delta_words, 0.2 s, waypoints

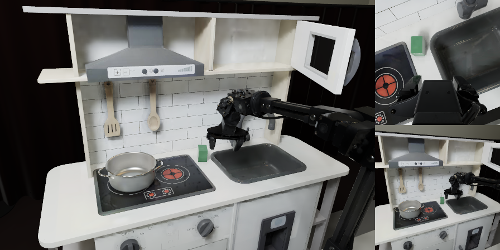R 102 302 622, -5 90 44, 100 5 0, 50. Camera 385, 1 37 93, 100 -3 0

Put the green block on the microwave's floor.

R left 45 down 21 away 22 tipnear 4 ccw 1 tipright 3 open 1
